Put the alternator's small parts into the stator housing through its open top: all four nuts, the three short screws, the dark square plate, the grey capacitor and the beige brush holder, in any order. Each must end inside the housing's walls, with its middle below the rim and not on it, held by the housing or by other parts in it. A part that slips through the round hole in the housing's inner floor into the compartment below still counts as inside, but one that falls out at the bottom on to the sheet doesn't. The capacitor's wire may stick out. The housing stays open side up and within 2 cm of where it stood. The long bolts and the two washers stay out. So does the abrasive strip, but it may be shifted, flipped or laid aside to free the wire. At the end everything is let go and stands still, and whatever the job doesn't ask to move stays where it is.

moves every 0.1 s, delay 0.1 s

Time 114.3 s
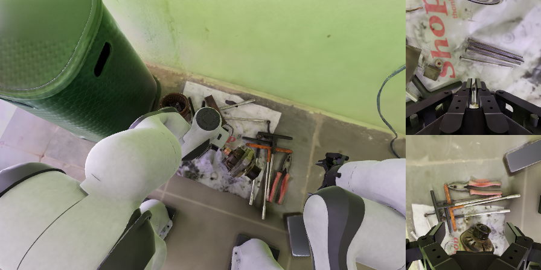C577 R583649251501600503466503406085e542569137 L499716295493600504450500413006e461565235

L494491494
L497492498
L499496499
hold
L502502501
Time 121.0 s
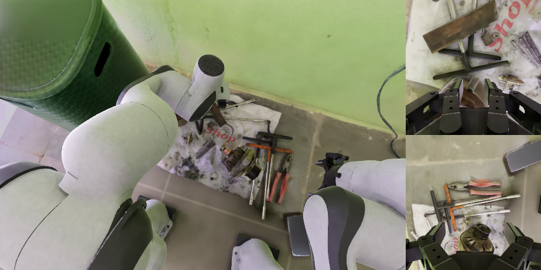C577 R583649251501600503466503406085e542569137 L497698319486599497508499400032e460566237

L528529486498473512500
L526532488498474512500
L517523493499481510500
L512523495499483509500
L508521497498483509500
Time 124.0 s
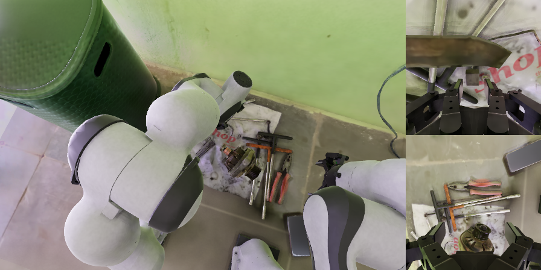C577 R583649251501600503466503406085e542569137 L510722312474595482554499416032e476579255

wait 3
L499502500
L499504500
L499506500
L499509500
L499510500
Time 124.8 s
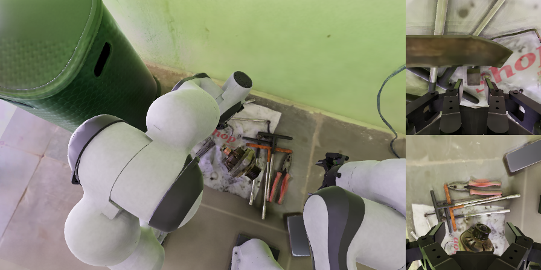C577 R583649251501600503466503406085e542569137 L510722312473595483553500415032e476580255

L499510501
L500509502
L501508503
L502507504
L502506504
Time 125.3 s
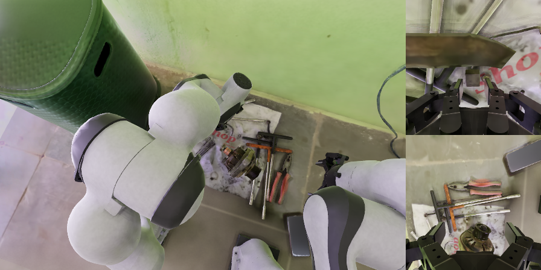C577 R583649251501600503466503406085e542569137 L509724311472594482553499415032e477580256

L502506503
L501505503
L501505503
L501504502
L500503501500500499468
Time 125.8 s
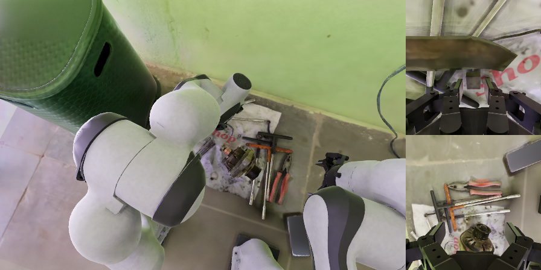C577 R583649251501600503466503406085e542569137 L510725312473595482553499415032e477581256

L500501501500500499468
L500500501500500500470
L500500500500500500479
L500500500500500500479
L500499500500500500479
L500498496
L501497492
L503497483
L504497475
L505497467
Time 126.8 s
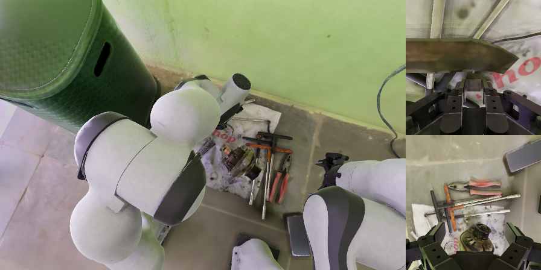C577 R583649251501600503466503406085e542569137 L510726312473595483553499415021e477581256

L505496460
L504489462
L502481466
L500472474
L499464481
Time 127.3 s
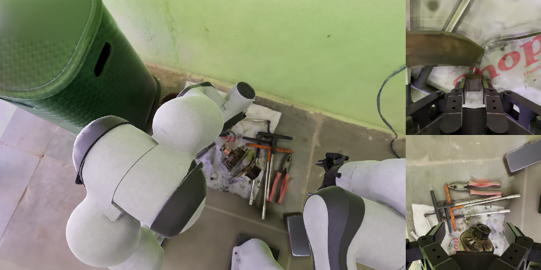C577 R583649251501600503466503406085e542569137 L513725304473595483553500415021e477579253

L497460485
L496458485
L496467484
L497477483
L497485482497499499490
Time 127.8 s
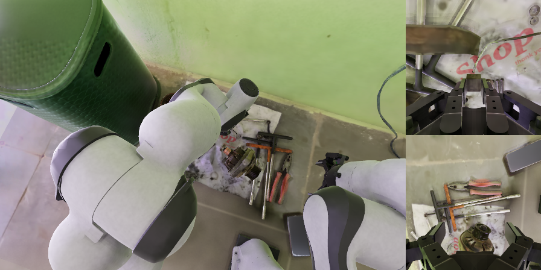C577 R583649251501600503466503406085e542569137 L513716304473595485553502415021e474574248

L498490482497499500490
L499492484497499499490
L500493489
L501495494
L501497498
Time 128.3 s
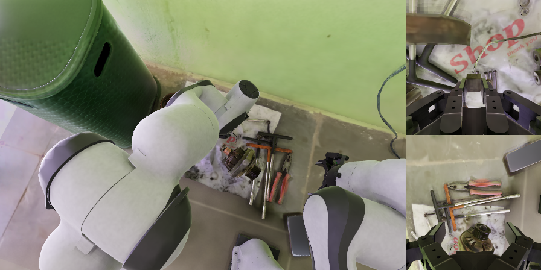C577 R583649251501600503466503406085e542569137 L512713300473595483554500416021e472572245

hold
L501501502
L500502502
L500502502
L500502502
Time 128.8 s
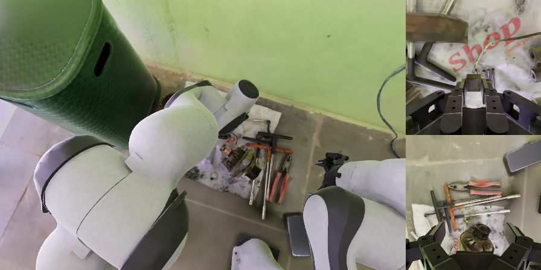C577 R583649251501600503466503406085e542569137 L512712299474595483553499415021e472571244

L500502502
L500502502
L500502502
L500502502
L496490505502495499490
L493478507504490498490
L481465516507484496490
L470455521510480495490
L461456522511478496490
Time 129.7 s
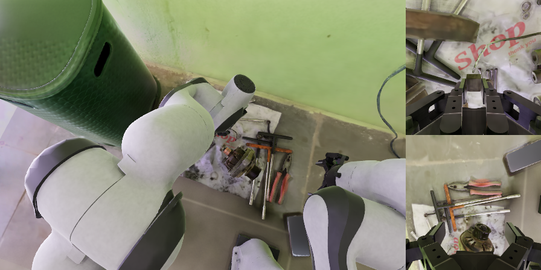C577 R583649251501600503466503406085e542569137 L510708303478596483560500420021e469570242

L457461520511478496490
L462470515510481497490
L464478515510482497490
L465482517510481497490
L468486517510483498490
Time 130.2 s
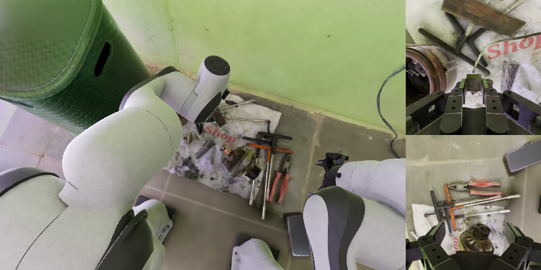C577 R583649251501600503466503406085e542569137 L496696312485598489577505436021e460564234

L465488520511482499490
L463488522511482499490
L464489521511483500490
L461492523512483501490
L459495524512483502490
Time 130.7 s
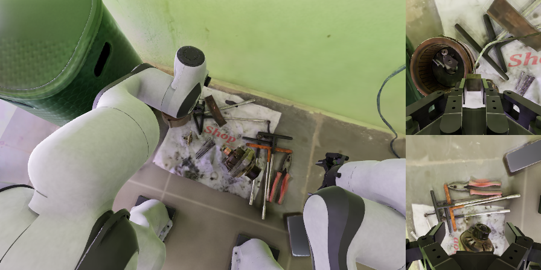C577 R583649251501600503466503406085e542569137 L484692320490599494589507455021e455563232

L461497523512484503490
L464509520512484503490
L470518518512484503490
L478521513510487503490
L486526509507492503490
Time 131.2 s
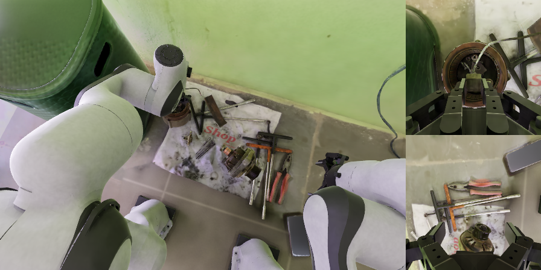C577 R583649251501600503466503406085e542569137 L471693328490599504596511475021e453563232

L493527507505495503490
L496526506504497503490
L497523506504498503490
L497519506504498503490
L497516506504499503490
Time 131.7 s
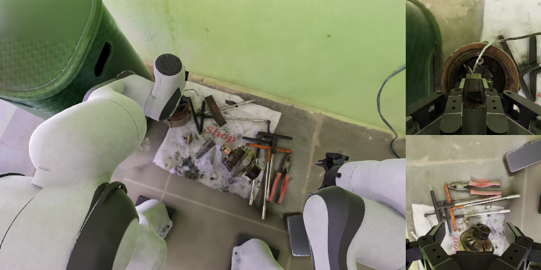C577 R583649251501600503466503406085e542569137 L469701328488599505597512481021e454565237

L497515505504499502490
L497514505503499502490
L497514505503499502490
L498513505503500502490
L498510505503500502490
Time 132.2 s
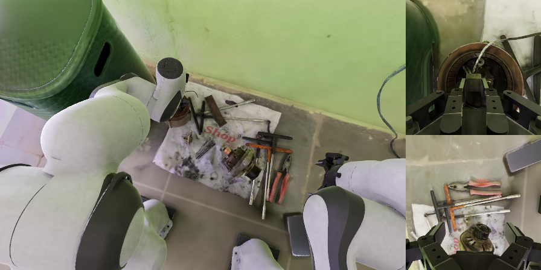C577 R583649251501600503466503406085e542569137 L469705328488599505597513482021e456566240

L498508505503500502490
L498506505504500502514
L498505506504500502507
L498505505504499502507
L498505505503499502500
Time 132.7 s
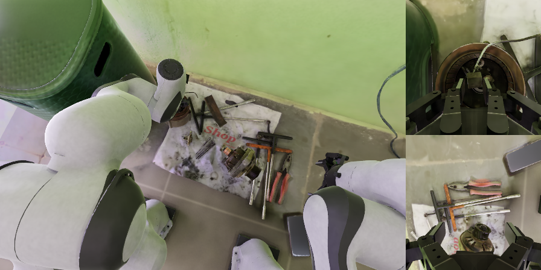C577 R583649251501600503466503406085e542569137 L469706329488599506597513481028e456566241

L498505503
L499504502
L499502501
hold
hold
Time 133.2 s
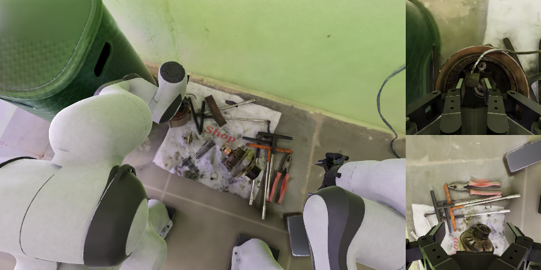C577 R583649251501600503466503406085e542569137 L469707329486599508597515483028e456567242

hold
L501498500
L501498500
L501498500
L501498500
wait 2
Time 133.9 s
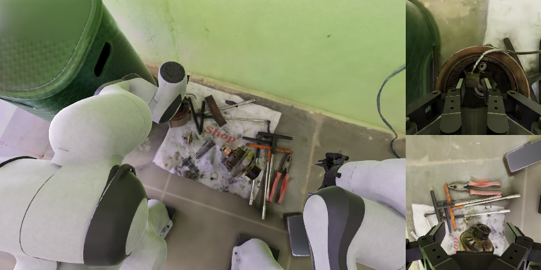C577 R583649251501600503466503406085e542569137 L469707329486599508597515482028e456567242

hold
L500486500
L500474500
L501459497499500499500
L501447493498501498500
L507452478497501497500
L513462464496502495500
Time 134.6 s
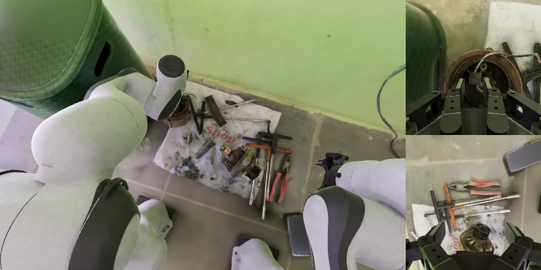C577 R583649251501600503466503406085e542569137 L469698331485598509597516483028e454565237

L514478461496502495500
L517495453495502494529
L519505448494502494529
L520510446494502493528
L522514446494502493515
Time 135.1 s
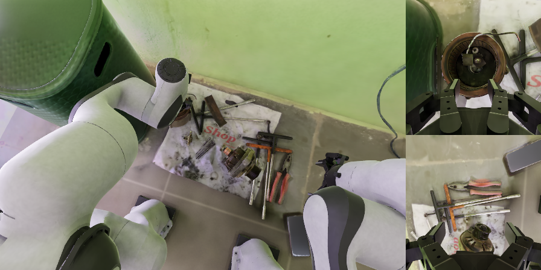C577 R583649251501600503466503406085e542569137 L473692320488599508597513482048e451561225

L523517448495502492500
L523518451496502492500
L522523453497501492500
L521527456497501492500
L519528459497501493500
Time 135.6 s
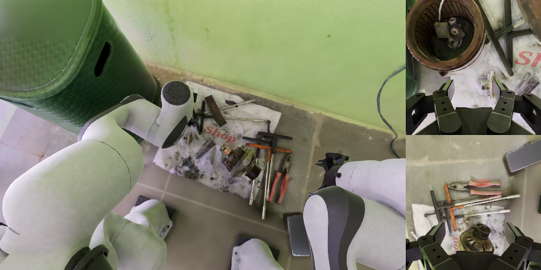C577 R583649251501600503466503406085e542569137 L479700304493600503598507480057e450561221

L515529467496501494500
L512529476496501494500
L510529484497501495500
L508525490497501496500
L506524494497501497500
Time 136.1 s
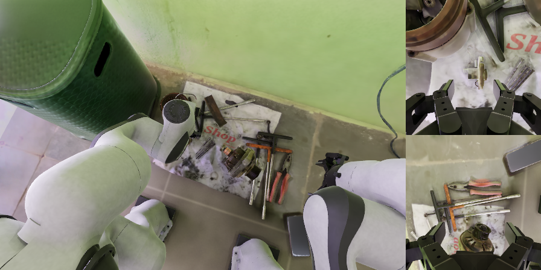C577 R583649251501600503466503406085e542569137 L483708295498600501598502479057e452561223

L506521496498501498500
L505519497498501498500
L505517497
L505517497
L505516498
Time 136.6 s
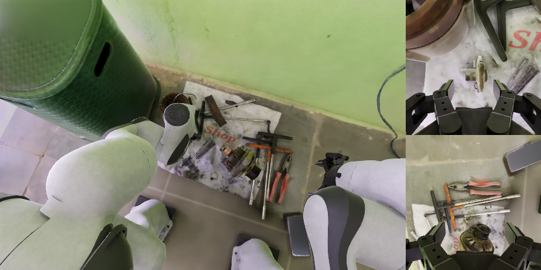C577 R583649251501600503466503406085e542569137 L483713294499600501598501480057e455562228

L505517498
L505515498
L505512499
L505509499
L505507500
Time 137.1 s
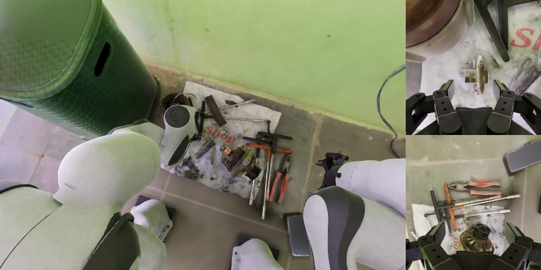C577 R583649251501600503466503406085e542569137 L483716294499600500598501480057e456563231

L506506500
L506506500
L505506500
L502505501
L500503502
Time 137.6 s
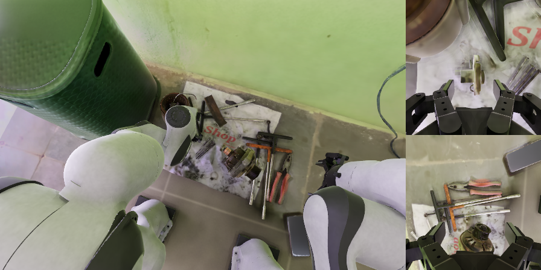C577 R583649251501600503466503406085e542569137 L485717293500600499598500478057e457564232

L498501502
L498499502
L498498501
hold
hold
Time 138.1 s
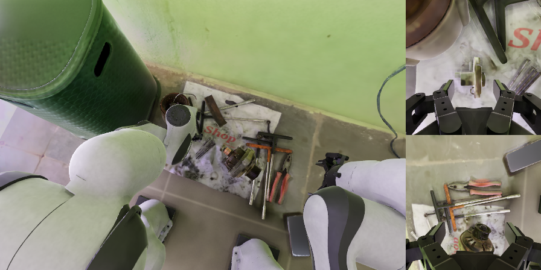C577 R583649251501600503466503406085e542569137 L484718294500600499598499479057e458564234

L500499499
L500499499
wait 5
L500502499
L500505499
L500508499
L500510498
L500512498
L500513497
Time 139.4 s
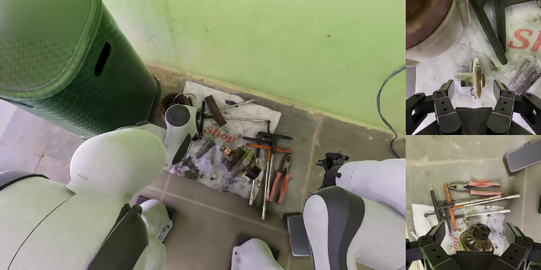C577 R583649251501600503466503406085e542569137 L484719294501600499598499479057e458564234

L500513498
L501512498
L501510498
L502509498
L502508499
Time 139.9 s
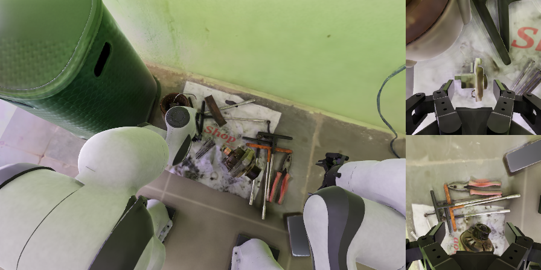C577 R583649251501600503466503406085e542569137 L484721294501600499598499479057e460565237

L502508499
L502507499
L502506499
L503506499
L503505499
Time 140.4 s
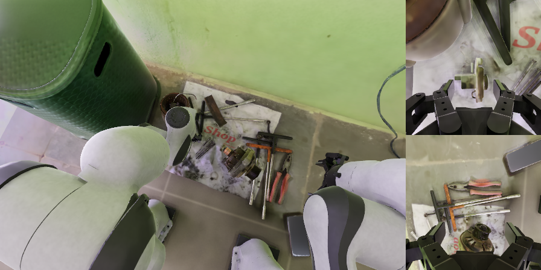C577 R583649251501600503466503406085e542569137 L484722294501600499598499479057e460566237

L503505499500501500460
L502504500500501500460
L501502501500500500460
L500501501500500500460
L500500502500500500474
